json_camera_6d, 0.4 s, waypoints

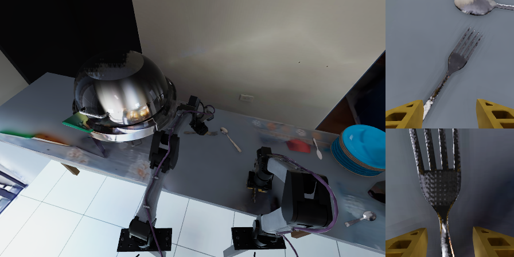R 302 287 869, -2 65 76, 96 22 -17, 35. L 54 0 1020, 43 34 83, 54 64 -54, 43. Camera 850, 3 -63 -77
{"right": {"position": [0.302, 0.287, 0.869], "rotation": [0.274, -0.725, 0.632, 0.962, 0.217, -0.168], "gripper": 0.035}, "left": {"position": [0.054, 0.000, 1.020], "rotation": [0.724, -0.684, -0.094, 0.539, 0.645, -0.542], "gripper": 0.043}}

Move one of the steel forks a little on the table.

{"right": {"position": [0.302, 0.287, 0.869], "rotation": [0.274, -0.725, 0.632, 0.962, 0.216, -0.170], "gripper": 0.036}, "left": {"position": [0.053, -0.001, 1.028], "rotation": [0.729, -0.675, -0.110, 0.524, 0.655, -0.544], "gripper": 0.042}}
